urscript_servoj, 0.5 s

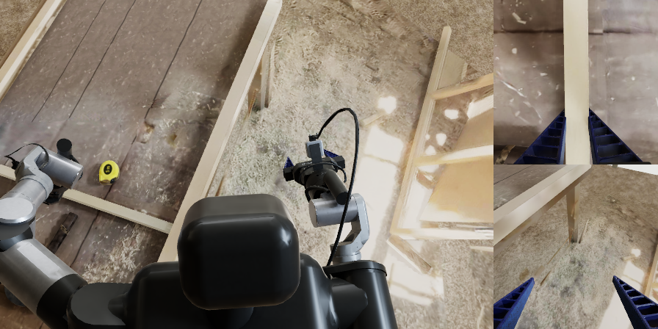R joints 1 -10 0 -120 -14 56 -95, 447 -231 116, 82 11 -56, 14 -99 2, 103. L joints -64 65 -90 -59 75 49 -2, 436 515 30, 16 38 -91, 92 -39 0, 27. Camera -48 -34 1260, 39 -2 -92, -8 -100 -1
servoj([0.0161, -0.1683, 0.0012, -2.0960, -0.2364, 0.9739, -1.6548]) # right
rq_move(0) # right
servoj([-1.1109, 1.1309, -1.5639, -1.0266, 1.3047, 0.8569, -0.0421]) # left
rq_move(187) # left

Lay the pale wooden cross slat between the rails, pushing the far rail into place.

servoj([-1.1011, 1.1108, -1.5831, -1.0329, 1.2508, 0.8402, -0.1055]) # left
rq_move(255) # left
